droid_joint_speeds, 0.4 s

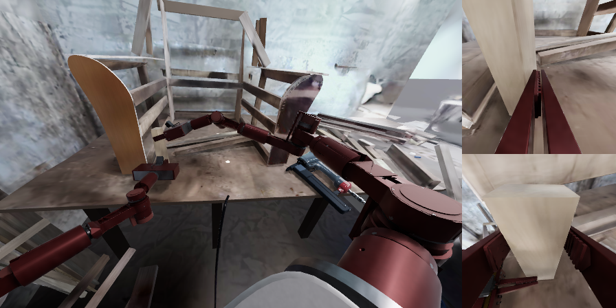R joints -1 58 16 -63 117 39 -32, 801 -146 182, 54 74 -39, 76 -63 -15, 53. L joints 12 96 0 -61 0 38 -82, 759 -145 61, 83 -50 -26, -51 -86 1, 0. Base. Head -36 33. Camera 86 -31 508, 67 -52 -53, -58 -81 6

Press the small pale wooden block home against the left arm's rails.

[0.00, 0.00, -0.01, 0.00, 0.00, -0.01, 0.00, 0.87, 0.00, -0.02, 0.00, -0.02, -0.01, 0.01, 0.00, 1.00, 0.000, 0.000, 0.000, 0.00, 0.00]
